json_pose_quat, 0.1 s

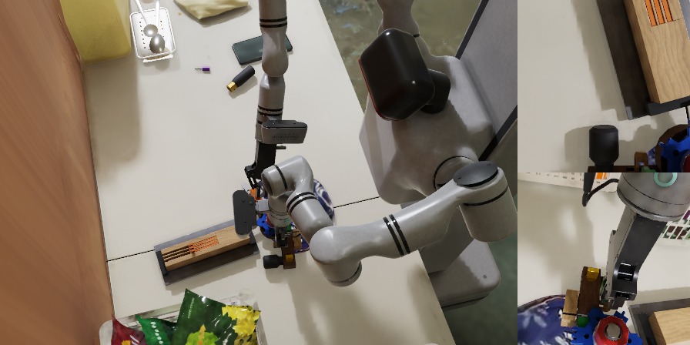R 306 -40 110, 22 58 -78, 97 -7 22, 13. L 285 67 71, -1 -1 -100, -12 -99 1, 10. Camera 436 542 1385, -9 -44 -89, -98 21 0
{"right": {"position": [0.306, -0.040, 0.110], "rotation": [0.137, -0.667, -0.669, -0.298], "gripper": 0.013}, "left": {"position": [0.285, 0.067, 0.071], "rotation": [0.003, 0.998, -0.061, -0.005], "gripper": 0.010}}

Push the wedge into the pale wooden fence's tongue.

{"right": {"rotation": [0.136, -0.668, -0.668, -0.298], "gripper": 0.012}, "left": {"position": [0.284, 0.067, 0.063], "gripper": 0.000}}
